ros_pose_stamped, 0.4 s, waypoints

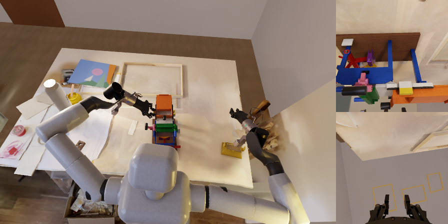R 485 -393 228, 88 20 -43, -13 97 19, 29. L 446 64 220, 6 -71 -70, 100 9 0, 26. Camera -195 -36 1152, 57 1 -82, 6 -100 3
right_pose: {position: {x: 0.4849, y: -0.3933, z: 0.2278}, orientation: {x: -0.004, y: 0.846, z: 0.117, w: 0.521}}
right_gripper: {position: 0.0286}
left_pose: {position: {x: 0.4465, y: 0.0638, z: 0.2202}, orientation: {x: 0.621, y: 0.682, z: -0.261, w: 0.284}}
left_gripper: {position: 0.0264}

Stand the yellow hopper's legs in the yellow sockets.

right_pose: {position: {x: 0.3262, y: -0.4717, z: 0.1155}, orientation: {x: 0.082, y: 0.956, z: -0.010, w: 0.282}}
right_gripper: {position: 0.0294}
left_pose: {position: {x: 0.4464, y: 0.0636, z: 0.2202}, orientation: {x: 0.622, y: 0.682, z: -0.262, w: 0.283}}
left_gripper: {position: 0.0263}
